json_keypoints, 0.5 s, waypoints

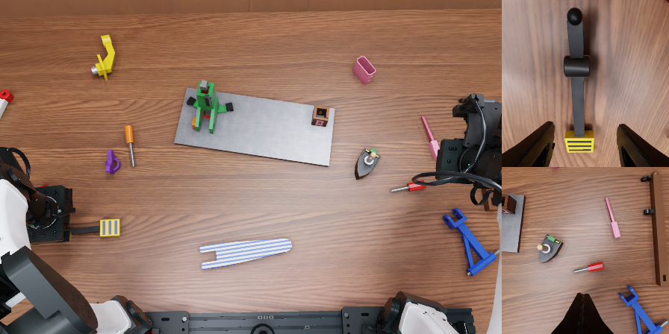R 273 -315 232, 45 -3 -89, -8 -100 -1, 0. L 209 394 67, 2 -3 -100, 100 7 2, 46. Camera 27 32 912, 33 -1 -95, -2 -100 0
{"right": {"points": [219.0, -311.8, 339.4, 274.1, -305.5, 232.6, 272.5, -325.4, 232.4]}, "left": {"points": [206.4, 397.7, 187.1, 241.8, 396.5, 67.8, 175.5, 391.7, 66.6]}}

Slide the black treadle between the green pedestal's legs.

{"right": {"points": [218.9, -311.3, 338.8, 274.0, -305.5, 231.8, 272.2, -325.4, 231.7]}, "left": {"points": [202.6, 392.5, 153.0, 233.3, 388.4, 32.5, 167.5, 384.0, 33.9]}}
